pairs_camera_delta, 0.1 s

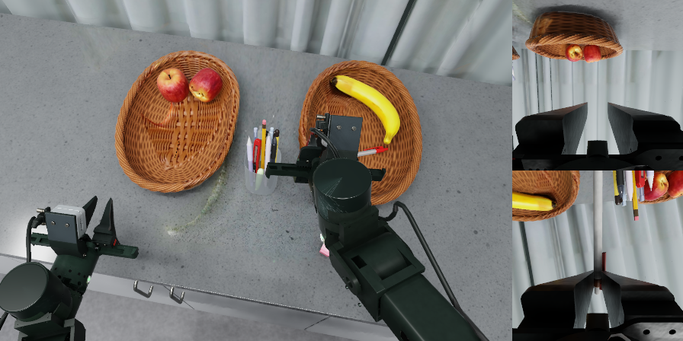R 93 -48 612, -9 -68 73, -98 -6 -17, 8. L -258 57 652, 14 -80 59, -99 -12 6, 25. Camera 775, 1 -43 -90

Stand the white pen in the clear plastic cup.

R: position x=-22 y=+0 z=-12 rotation rx=+3.9 ry=+1.4 rz=-10.8 grip=-8 | L: position x=+0 y=+0 z=+0 rotation rx=-0.1 ry=+0.0 rz=+0.0 grip=+1
